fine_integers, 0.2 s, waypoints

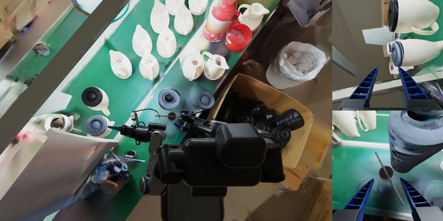R 242 140 101, 36 65 -67, 88 -48 0, 78. L 168 533 277, 20 96 -19, -5 -19 -98, 59. Camera 62 237 1509, 16 -1 -99, -2 -100 1
24249,13998,10075,-21879,-12955,-9798,7784,16837,53270,27670,-17565,1872,-1441,5864

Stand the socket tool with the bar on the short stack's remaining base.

24566,15042,7787,-21885,-12990,-9747,7910,16853,53259,27674,-17565,1870,-1440,5982
